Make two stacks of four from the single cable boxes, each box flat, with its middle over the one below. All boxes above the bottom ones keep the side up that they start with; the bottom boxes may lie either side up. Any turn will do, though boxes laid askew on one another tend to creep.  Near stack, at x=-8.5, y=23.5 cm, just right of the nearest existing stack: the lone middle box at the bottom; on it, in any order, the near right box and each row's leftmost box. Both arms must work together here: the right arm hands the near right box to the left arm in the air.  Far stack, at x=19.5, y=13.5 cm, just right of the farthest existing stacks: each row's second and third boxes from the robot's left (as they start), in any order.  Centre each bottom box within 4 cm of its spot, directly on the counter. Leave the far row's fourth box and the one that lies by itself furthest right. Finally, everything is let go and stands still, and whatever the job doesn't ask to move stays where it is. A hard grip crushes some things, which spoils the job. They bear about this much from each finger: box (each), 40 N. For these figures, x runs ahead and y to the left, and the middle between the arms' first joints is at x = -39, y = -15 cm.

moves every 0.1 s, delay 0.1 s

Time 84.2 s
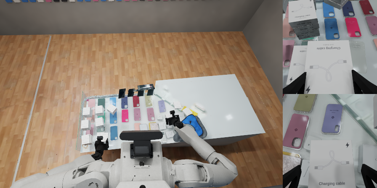C561 R572847374482575564596500527089e636770252 L416827319499563578600499502062e346728228

R499503504 L485501508
R498504503 L487504505
R499504504 L487506502
R499502503 L489506501
R499501503 L495506500e499498508
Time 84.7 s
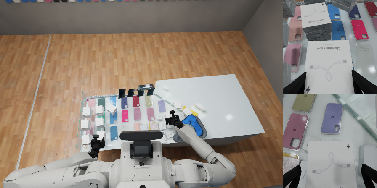C561 R572848375482575564596500527089e635771253 L410828322499562579600500501062e343721236

R499501502 L497508500e500502505
R499502502 L497507503
R499502502 L496504510
R499502502 L496506506
R499501503 L498509500
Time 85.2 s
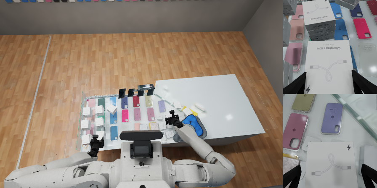C561 R572849376483575564596500527089e634772253 L408831322499562579600500501062e343722237

R499501502 L499506499e500503502
L499503500e500500504
L499498504
L499498505
hold
